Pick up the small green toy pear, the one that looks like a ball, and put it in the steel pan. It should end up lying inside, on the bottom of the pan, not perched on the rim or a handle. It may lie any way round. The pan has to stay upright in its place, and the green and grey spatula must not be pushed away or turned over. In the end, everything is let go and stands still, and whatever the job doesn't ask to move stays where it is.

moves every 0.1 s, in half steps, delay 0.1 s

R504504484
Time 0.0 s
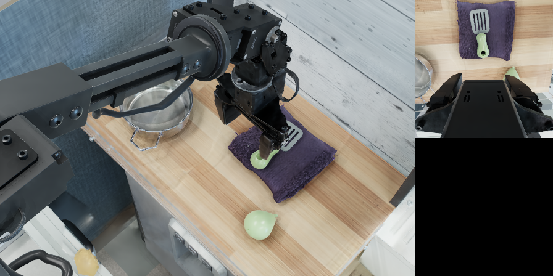C559 R513626327504600497435504576056

R501512470
R507522446501500504500
R512530429504500505500
R511542428504504505500
R509552434504504505500
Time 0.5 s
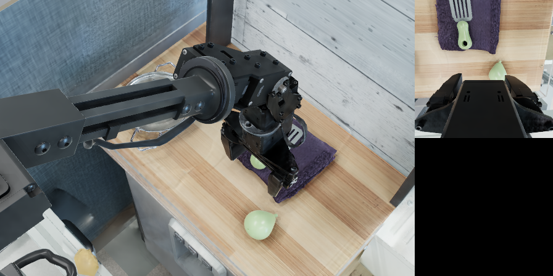C559 R515632314504600499434503575056

R504550459502502506500
R500546479500504508500
R496530495500502506500
R495514497
R498504501
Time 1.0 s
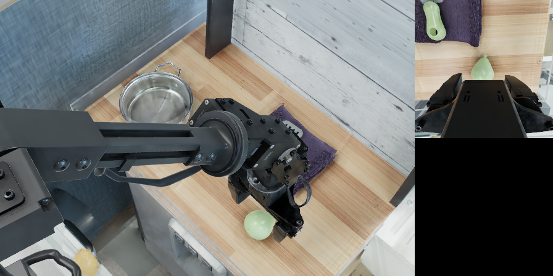C559 R516639308503600501434501575056

R499506502
R496506501
R499504502
R499504502
hold
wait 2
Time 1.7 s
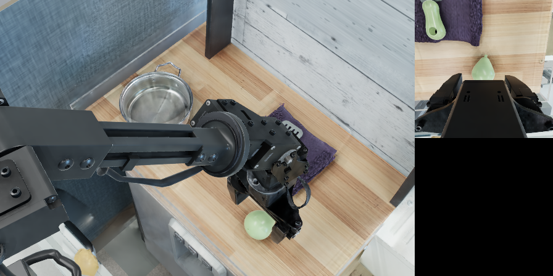C559 R516640308501600500435501576056

hold
R500512500
R500524500
R499518498
R497516497
R499518498
R498520499
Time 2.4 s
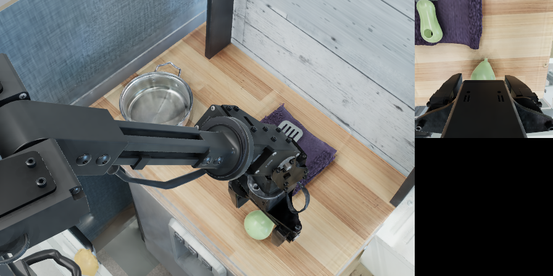C559 R516644309502600501435501576056

R498518499
R499516498
R498516499
R498516499
R498510499500500500460
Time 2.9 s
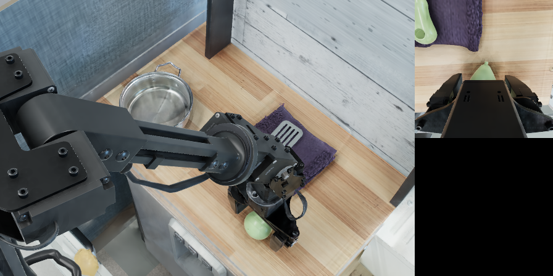C559 R516648309502600501435501576056

R498504499500500500460
R500500500500500500460
R500500500500500500473
R500500500500498500473
R500500500500500500473
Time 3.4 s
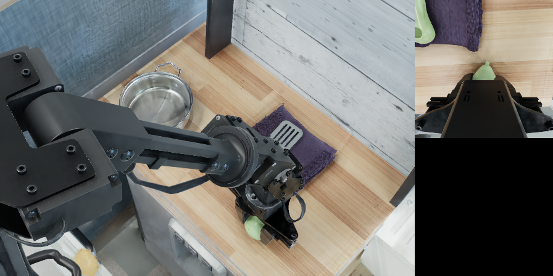C559 R516649308502600501434500575028

hold
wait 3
R497486503
R495468506
R483452526
R472442546
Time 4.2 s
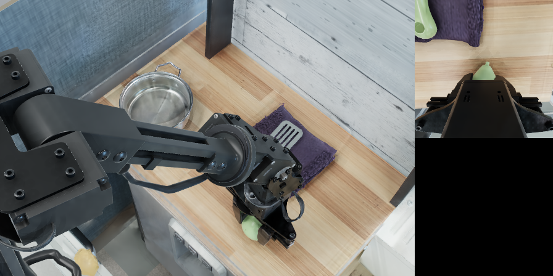C559 R514645308499600499437500577028

R453448573503494497490
R441456589503494497490
R430468601501492498490
R426476606501490498490
R424488602501490498490
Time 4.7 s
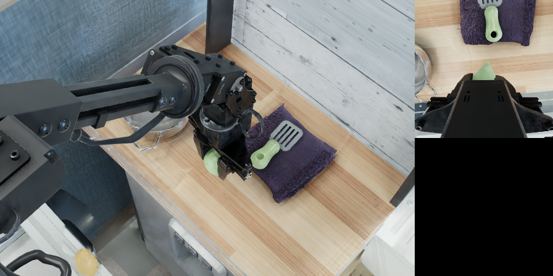C559 R502636327500600501438499578028

R427500595499492498490
R433508581498492501490
R440514572498492501490
R456520549498494499490
R468524533498494499490
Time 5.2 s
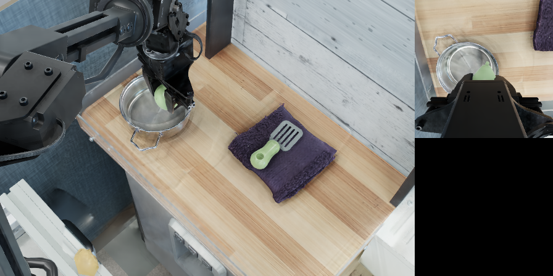C559 R487637348500600502436498577028

R484514517
R494502508
R497496505
R497496505
R497496505
R497496505
R497498505
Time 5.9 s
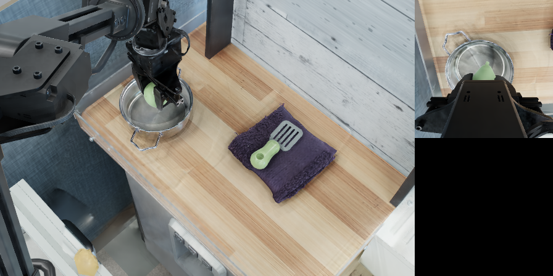C559 R484640350499600500436499577028

R499498502
hold
hold
R499514498
R499526496
R498524494
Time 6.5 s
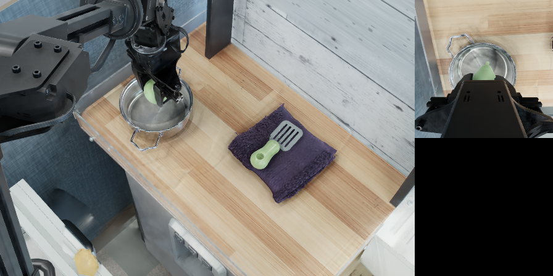C559 R485640352500600503435498576028

R496522493
R498522494
R498522494
R498522492
R498518492
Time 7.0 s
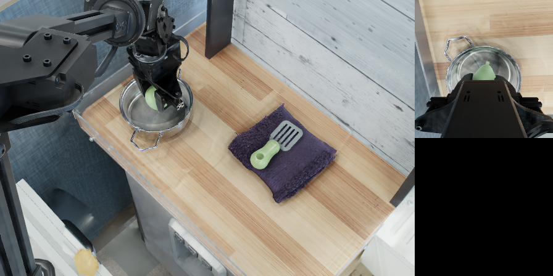C559 R485644352500600503435498576028

R498518494
R499516496
R498514494498500501516
R498508494498500501516
R498504494498500501513
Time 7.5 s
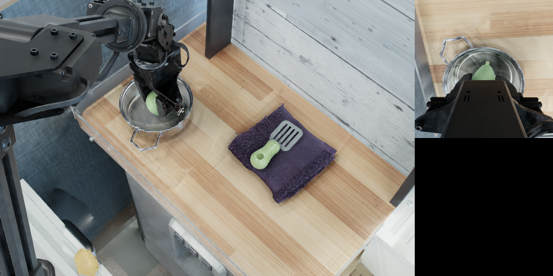C559 R485647352500600503435498576036

R498504494
R498506494
R498506494
R499502496
hold
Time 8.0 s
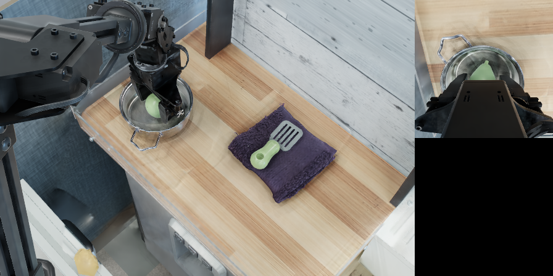C559 R484647351500600503435498576043

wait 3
R500488500
R500474500
R500452500
R501432504
R502426506504500499513
R502424508506500498513
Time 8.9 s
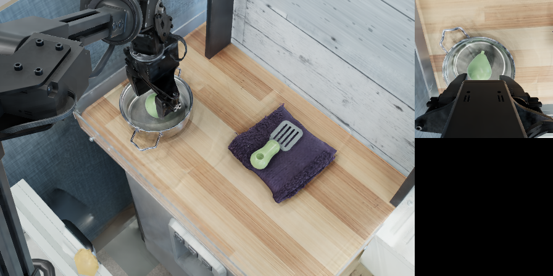C559 R484638349499600499435500576049

R502440506504500499507
R502452506
R501472504
R501486504
R501492502
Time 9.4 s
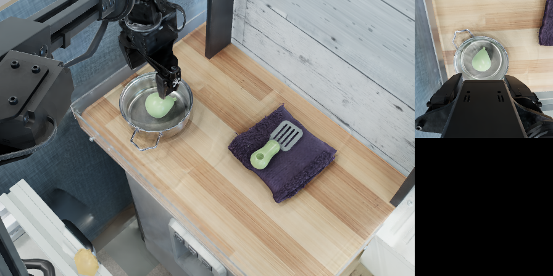C559 R484630350500600500435499576055

R501492502
R501492502
R501494502
R501496502
hold
hold
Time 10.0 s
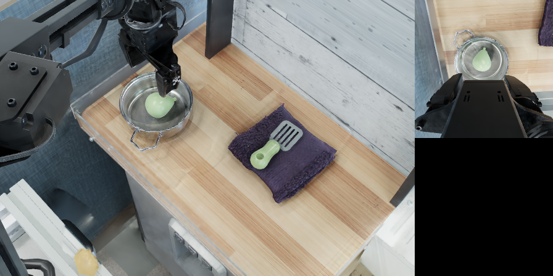C559 R484629350500600501435499576055

hold
hold
hold
hold
hold
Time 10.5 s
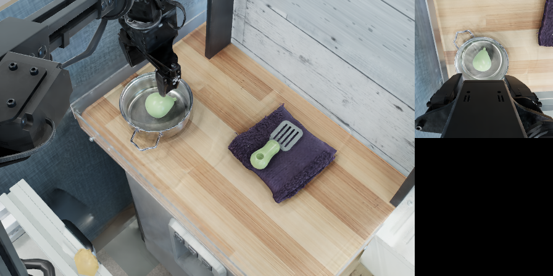C559 R484629350500600501435499576055

hold
hold
hold
hold
hold
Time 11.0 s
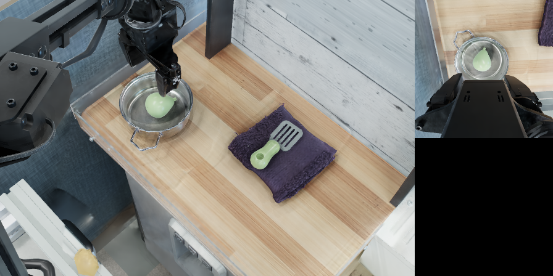C559 R484629350500600501435499576055

done
